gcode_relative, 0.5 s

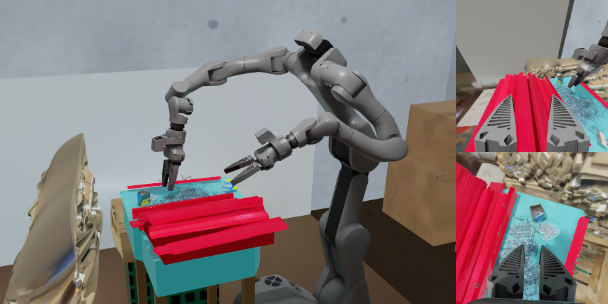R 601 -81 67, 20 5 -98, 24 -97 0, 43. L 432 204 196, 88 -12 -46, -14 -99 -1, 99. Camera 992 1679 865, -33 -88 -34, -94 35 0

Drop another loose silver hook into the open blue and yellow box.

T1 G91 G1 X-0.1 Y0.8 Z-1.1 A0.0 B0.0 C0.0 S44.8
T2 G91 G1 X0.0 Y0.0 Z0.0 A0.0 B0.0 C0.0 S99.9
